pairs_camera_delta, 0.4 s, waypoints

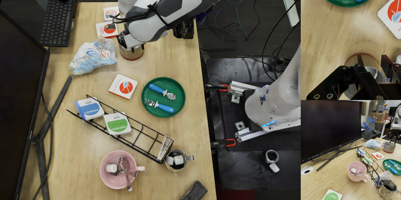R -51 -204 833, 0 37 93, -93 34 -14, 36. Camera 851, 0 -37 -93

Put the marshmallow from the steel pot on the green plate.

position x=-33 y=-73 z=+70 rotation rx=+0.3 ry=+0.6 rz=+0.7 grip=+1
